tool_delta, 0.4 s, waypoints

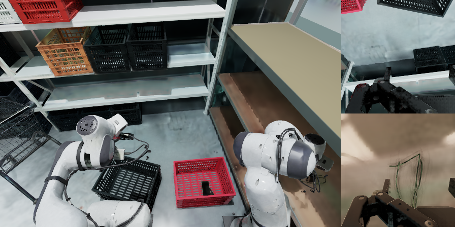R 762 924 383, 37 93 -6, 11 2 99, 88. L -267 696 480, 1 89 46, -100 -1 4, 87. Camera 1607, -1 73 68, 100 1 0

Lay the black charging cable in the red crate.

R480485509498500502500 L500500500500500500501
